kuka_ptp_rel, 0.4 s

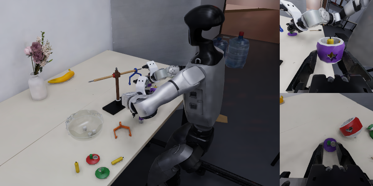R joints -32 -31 35 -3 73 14 -74, 359 -178 46, 71 -39 -58, -49 -87 -1, 30. L joints -47 70 -68 -8 -66 -5 -59, 187 38 125, -23 -94 -26, -95 15 28, 60. Camera -264 889 718, 46 -72 -52, -84 -54 0

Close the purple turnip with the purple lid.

R: PTP_REL {A1 -0.78, A2 0.90, A3 0.22, A4 4.87, A5 -1.06, A6 -1.20, A7 3.59}
R: GRIP(30.0)
L: GRIP(45.2)
